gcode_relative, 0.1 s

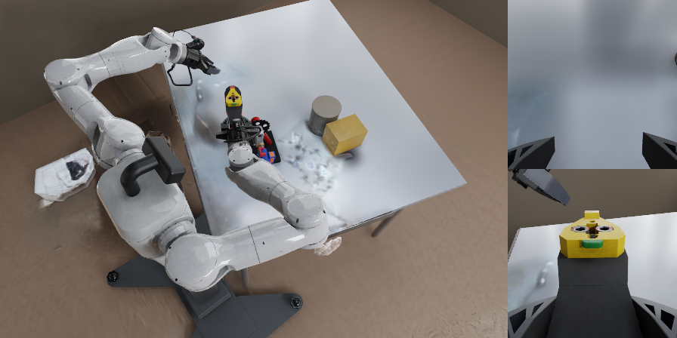R 394 213 233, 48 84 -26, 87 -50 -2, 48. L 473 474 260, 73 -11 -67, -6 -99 10, 69. Camera -6 -449 1199, 30 41 -86, 81 -59 0

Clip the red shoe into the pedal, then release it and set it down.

T1 G91 G1 X-0.1 Y-0.7 Z0.6 A0.5 B0.7 C-0.1 S4.7
T2 G91 G1 X0.2 Y4.1 Z-0.3 A-0.2 B-0.1 C-0.1 S69.6
